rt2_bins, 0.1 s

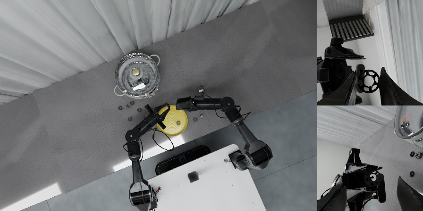R 443 -57 240, 40 91 -12, 29 -25 -93, 54. L 451 3 228, 30 -94 -13, 93 27 25, 23. Camera 416 59 1185, 6 -3 -100, -39 -92 0

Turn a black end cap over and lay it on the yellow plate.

0 128 128 128 128 128 128 116 129 128 128 128 128 128 254
